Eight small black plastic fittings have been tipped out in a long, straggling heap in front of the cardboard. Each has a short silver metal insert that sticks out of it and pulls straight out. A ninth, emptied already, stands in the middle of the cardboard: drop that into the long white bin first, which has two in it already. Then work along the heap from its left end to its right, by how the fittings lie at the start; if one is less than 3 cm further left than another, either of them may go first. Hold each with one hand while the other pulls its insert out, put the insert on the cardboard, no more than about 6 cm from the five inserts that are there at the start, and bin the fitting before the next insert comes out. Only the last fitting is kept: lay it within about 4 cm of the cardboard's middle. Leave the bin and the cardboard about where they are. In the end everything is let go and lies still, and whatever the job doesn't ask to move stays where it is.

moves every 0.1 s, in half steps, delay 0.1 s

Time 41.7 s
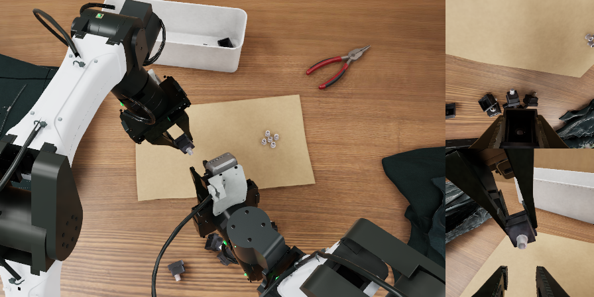C565 R487696334452519585588509548024 L481696344542589481581473552024

R493486516
R493488518
R493494516
R491498520
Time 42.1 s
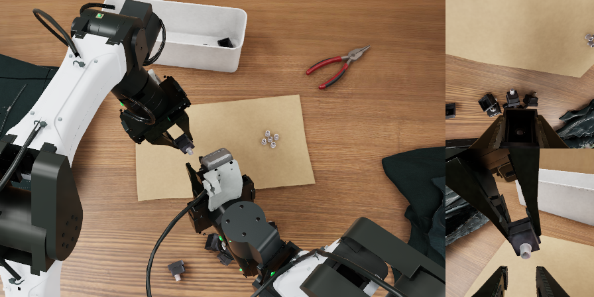C565 R486694336452519586587509548024 L481696344542589481581473552024

R495502518
R495504518
R495504520
R497504518
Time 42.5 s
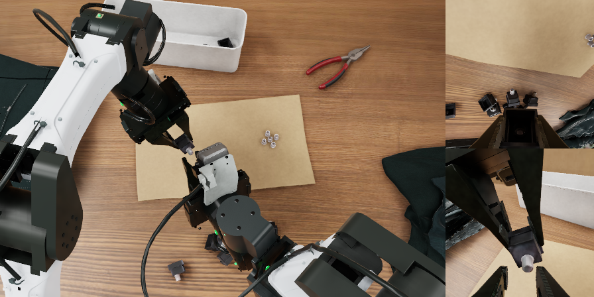C565 R484694338452518586588509547024 L481696344542589481581473552024

R499502512
R500502508
R500502506
R502502506
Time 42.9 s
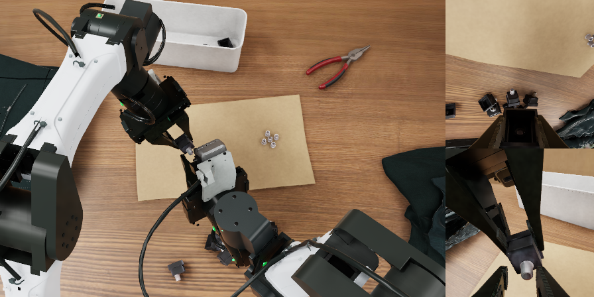C565 R484695340452518586588509547024 L481696344542589481581473552024

R502502506
R500500504
R500500502
hold
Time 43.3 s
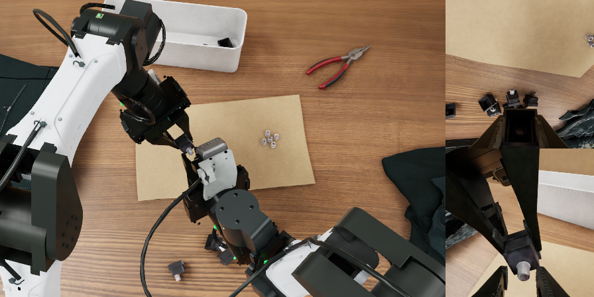C565 R484695340452518586588509547024 L481696344542589481581473552023

hold
hold
hold
R500500500500500500476
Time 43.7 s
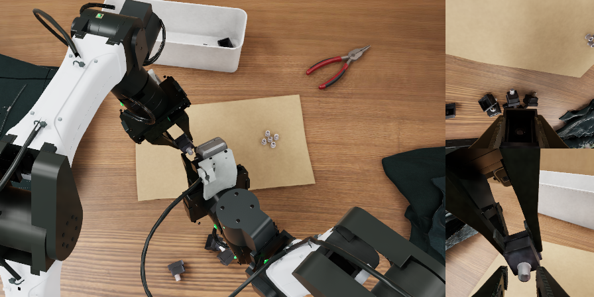C565 R484695340451518585587510548024 L481696344542589481581473552023

R500500500500500500476
R498500500500498500493
R500500500500500500494
R500500500500500500494
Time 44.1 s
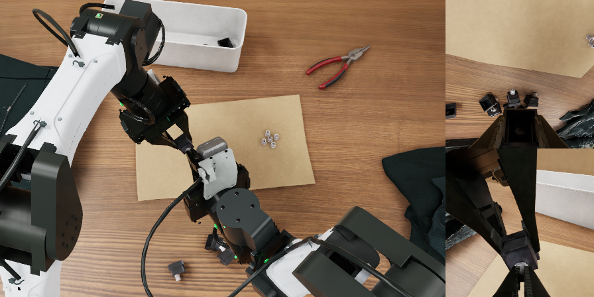C565 R484695340451519585587510548007 L481696344542589481581473552023

R502500496
R504498490
R507498484
R513498475
R518496467 L495496514506502500490
R524496457 L485492529512504501490
R536500460492500496494 L474488551526508507490
R545498468488502497494 L463490564537512510490
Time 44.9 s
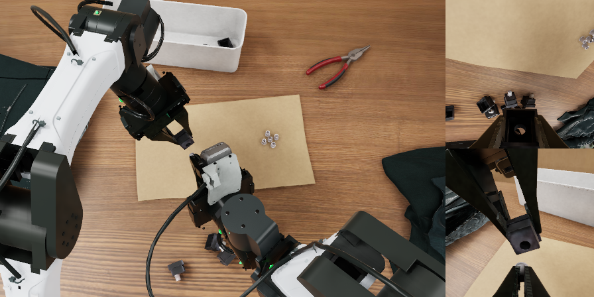C565 R486696337451521585587509548007 L480694348542589485581470550023

R553496480476502493494 L457492570545516516490
R555500485464504492494 L453490572547518520490
R554496496460504492494 L453484572549518524490
R542484504460504498494 L453478574551518524490
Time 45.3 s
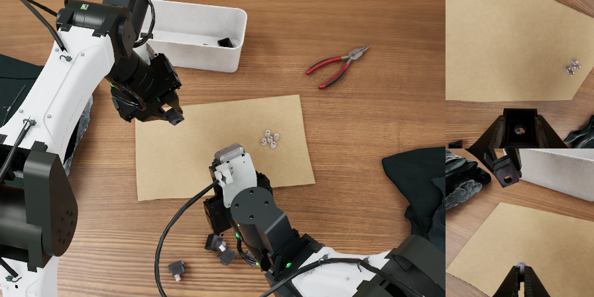C565 R495699334456541580589507545007 L477695358538592501585464538023

R529472521464504500494 L453472574551518526490
R523466527466504502494 L451470572551518528490
R517470531466504500494 L449468570551518530490
R518476533464506498494 L449468568550518532490
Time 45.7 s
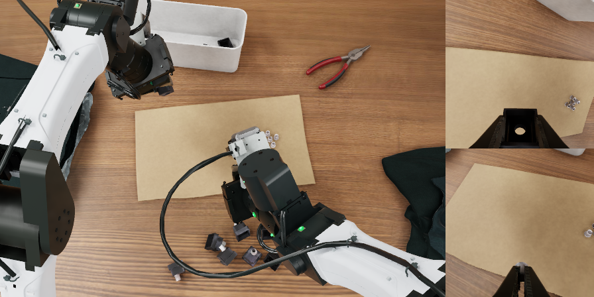C565 R503701336465566567592509539007 L472693373532592524591463521023

R514482539464506496494 L449474560546516534490
R514500539462506492494 L449476560546516536490
R512512537461508490494 L449482558544514536490
R510512538461508488494 L449482558544512538490
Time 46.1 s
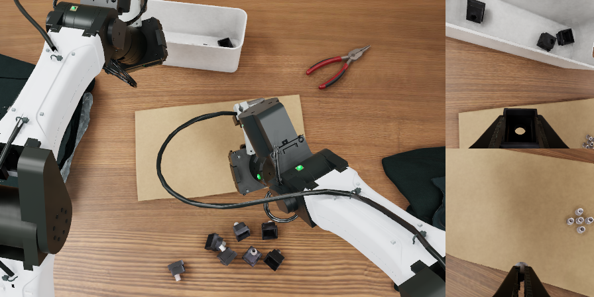C565 R508701342475585546594511531007 L468691388524584548596472502023

R508514540463508486494 L449488556542512540490
R508518542463508486494 L449494556540510540490
R508526538463508486494 L449504556534508538490
R508530534463508484494 L447518557526506537490
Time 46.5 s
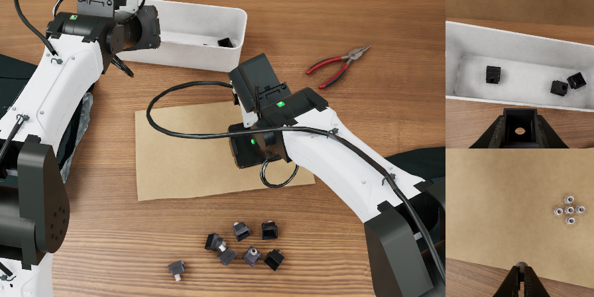C565 R510705347487596523597507525007 L463686401517571569599486490023

R505536528463508482494 L449540556511502530490
R501538526465510482494 L453556560501500522490
R501540520477508487494 L459546562501500514490
R501538516488508491494 L466528554502498510490
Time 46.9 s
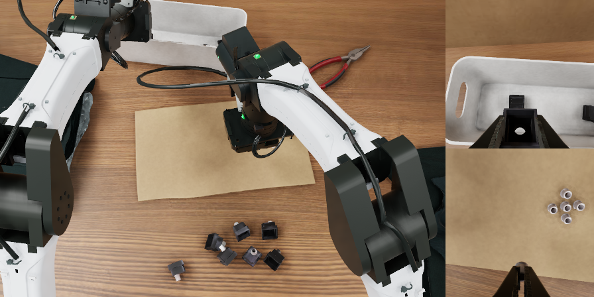C565 R510712351497600502598503522007 L457694411512569571599496488023

R504528506492508492494 L472520543504498508490
R504516506496506496494 L483510527502500506490
R506520502500506496494 L487516515
R506524502500506496494 L488518511
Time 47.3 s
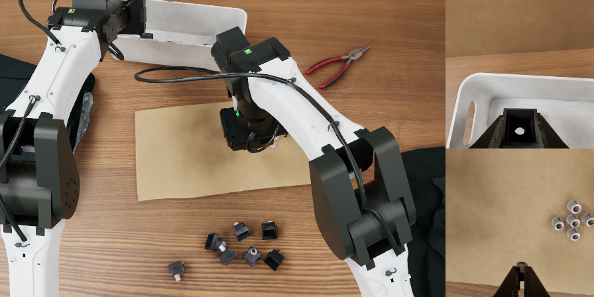C565 R510715352498600499598502521007 L455697416510569572599498488023

R508530498498506496494 L489520513
R510534494496504496494 L489520513
R512534489496504494494 L490514510
R513536487494504494494 L490504508
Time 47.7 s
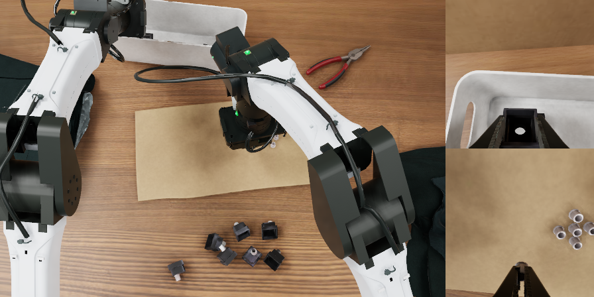C565 R509716353497600501598502520007 L454701417510570571599498488023

R513540483494504494494 L492498508
R513544483494504494494 L492496506
R515542481492504492494 L492498506
R515534481492504492494 L492500506
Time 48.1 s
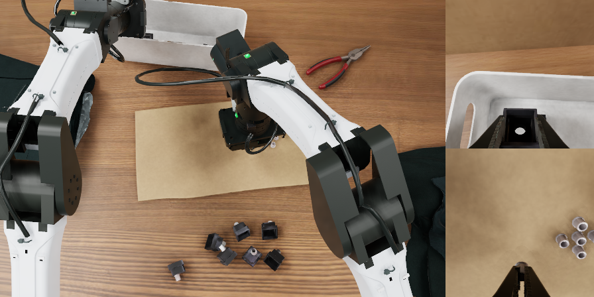C565 R509719353497600501598502520007 L454701417510569572599498488023

R515528481492504494494 L492500504
R513524483494504494494 L494500502
R513524483494504494494 L496500502
R513524483494504494494
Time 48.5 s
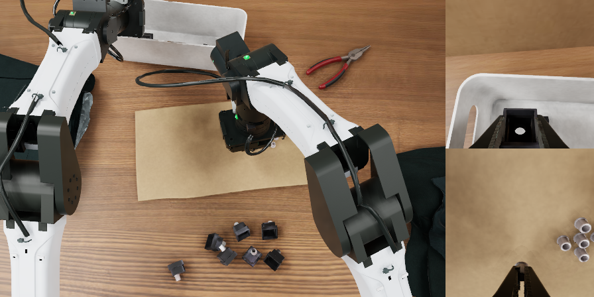C565 R509720353498600500598502520007 L453701418510569572599499488023

R511518487496504494494
R508512494
R506508498
R504504500
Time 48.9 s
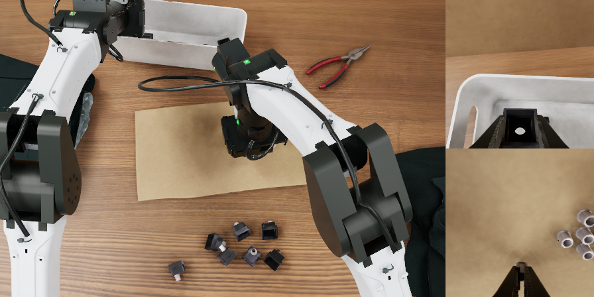C565 R511722351499600498598501519007 L453701418510569572599499488024

hold
hold
hold
hold
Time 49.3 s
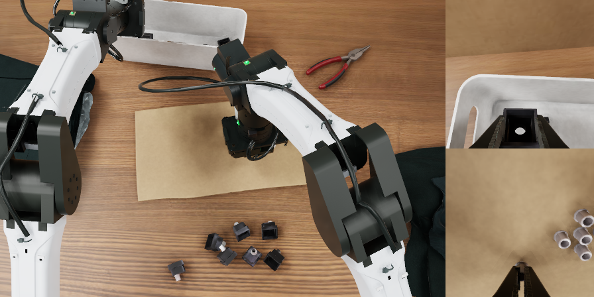C565 R511722351500600498598500518007 L453701418509569572599499488024

R500500500500500500514 L500500500500498500524
R500500500500500500512 L500500500500500500524
R500500500500500500508 L500500500500500500519
hold
hold
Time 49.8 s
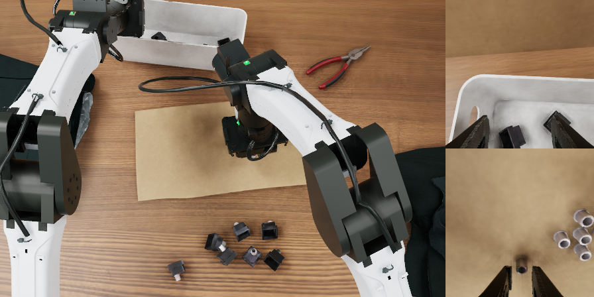C565 R511722351500600498598500518018 L453701418509569572599499488046

hold
L500482500
L502464500
R500484500 L505450478
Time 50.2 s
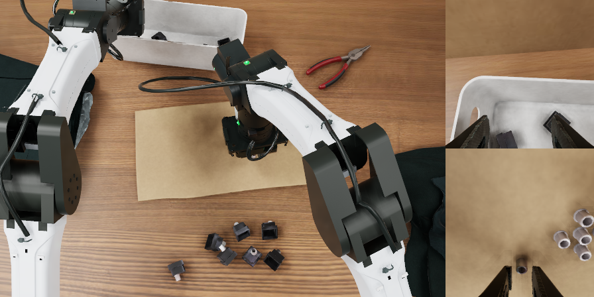C565 R511722351500600498598500518018 L453699418509569572599499488046

R500470500 L508444458
R498454500 L515448427
R494440508 L520430415502498498500
R491428518510500506500 L526422409504498498500
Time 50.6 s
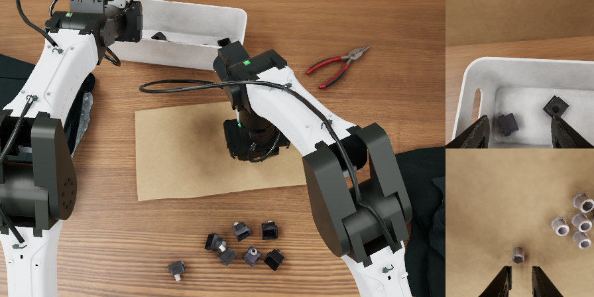C565 R512721348503600494598499518018 L452698410508572569599500489046

R487424523514500509500 L532432404500498496500
R489422519523498515505 L529452401496496496500
R489412517533498518505 L525466401492494494500
R492406506541496526500 L523474399488492495500
